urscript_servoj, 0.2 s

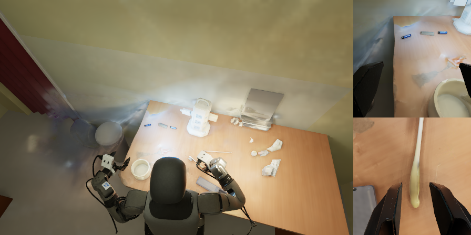R joints -23 -46 18 -26 -4 70 59, 237 -165 38, 21 31 -93, 82 -57 0, 29. L joints 0 27 61 -35 -11 55 -70, 229 276 167, 89 -36 -29, -36 -93 6, 82. Camera -128 -25 1074, 56 3 -83, 5 -100 0
servoj([-0.4060, -0.8024, 0.3139, -0.4556, -0.0629, 1.2247, 1.0288]) # right
rq_move(165) # right
servoj([-0.0079, 0.4635, 1.0571, -0.6067, -0.1903, 0.9593, -1.2234]) # left
rq_move(0) # left

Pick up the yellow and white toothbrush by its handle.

servoj([-0.3867, -0.7863, 0.3159, -0.4353, -0.0694, 1.1996, 1.0091]) # right
rq_move(167) # right
